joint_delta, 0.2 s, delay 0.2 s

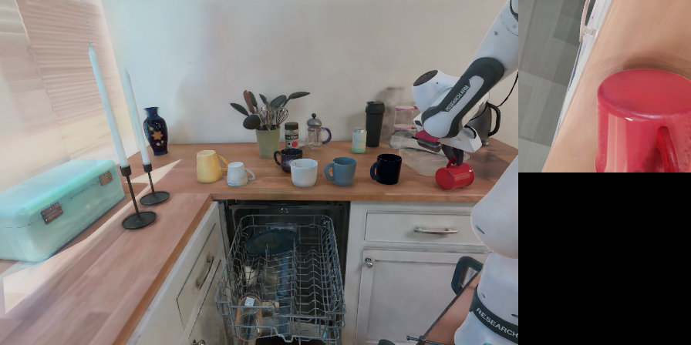R joints -15 -7 -35 -138 -52 137 -34, 274 -460 102, -21 -49 -84, 92 -38 -1, 17. Camera -39 591 473, 75 -54 -39, -61 -79 -6

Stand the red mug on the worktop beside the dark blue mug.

R531551395614991404058501
